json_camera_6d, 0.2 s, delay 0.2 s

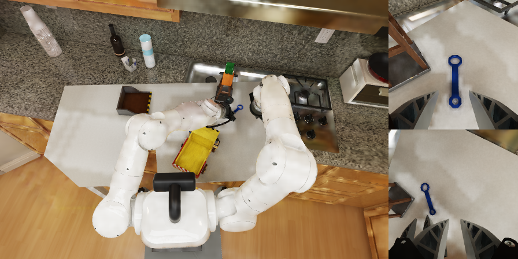R 277 -75 1031, 8 18 98, 41 89 -19, 17. L 191 -101 1194, 49 -9 87, 68 66 -32, 39. Camera 1085, 2 -48 -88
{"right": {"position": [0.277, -0.075, 1.031], "rotation": [0.911, -0.413, 0.000, 0.405, 0.894, -0.193], "gripper": 0.017}, "left": {"position": [0.191, -0.101, 1.194], "rotation": [0.541, -0.750, -0.380, 0.684, 0.656, -0.319], "gripper": 0.039}}

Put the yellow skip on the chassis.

{"right": {"position": [0.277, -0.075, 1.031], "rotation": [0.911, -0.412, 0.000, 0.404, 0.894, -0.194], "gripper": 0.017}, "left": {"position": [0.195, -0.090, 1.212], "rotation": [0.529, -0.764, -0.369, 0.692, 0.640, -0.334], "gripper": 0.038}}
